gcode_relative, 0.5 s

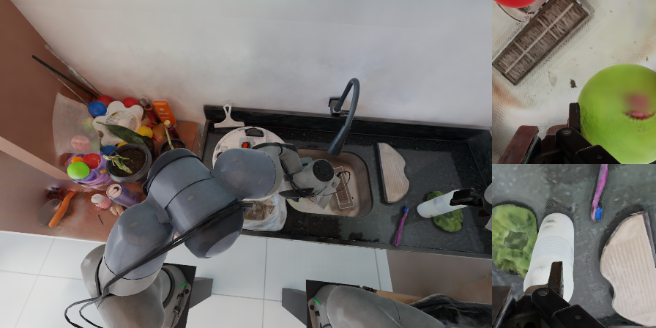R 312 -612 287, 17 -6 -98, 33 94 0, 75. L 430 -175 0, 18 2 -98, -88 45 -16, 67. Camera 66 18 949, 44 5 -90, 10 -99 0

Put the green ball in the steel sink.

T1 G91 G1 X0.0 Y0.0 Z0.0 A0.0 B0.0 C0.0 S75.3
T2 G91 G1 X33.6 Y5.8 Z-58.9 A4.4 B-2.8 C0.4 S55.3
